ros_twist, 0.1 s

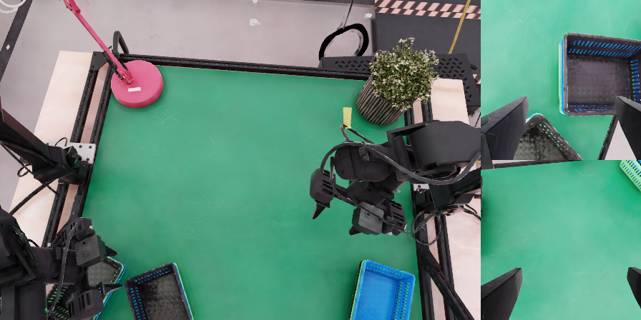R -109 -164 217, -42 34 -84, 27 93 24, 77. L -230 258 169, 3 -53 -85, -88 -42 24, 63. Camera -235 12 878, 34 2 -94, 8 -100 1

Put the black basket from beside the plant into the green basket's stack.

right_twist: {linear: {x: 0.000, y: 0.000, z: 0.000}, angular: {x: 0.00, y: 0.00, z: 0.00}}
right_gripper: {position: 0.079}
left_twist: {linear: {x: 0.000, y: -0.015, z: -0.014}, angular: {x: 0.00, y: 0.02, z: 0.08}}
left_gripper: {position: 0.079}
